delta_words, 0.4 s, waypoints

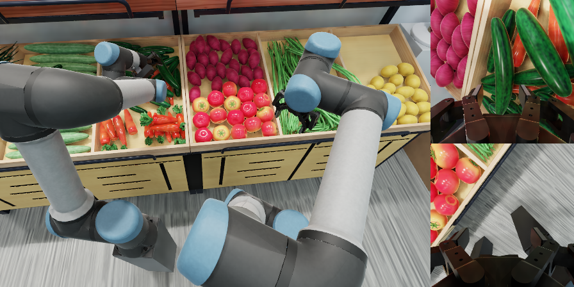R 258 645 481, 0 100 -4, 72 -2 -70, 85. L -243 745 841, 35 72 59, -73 61 -31, 50. Camera 1539, 2 85 53, 100 -2 0

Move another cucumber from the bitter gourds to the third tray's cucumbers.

L right 1 up 3 tipaway 0 open 1
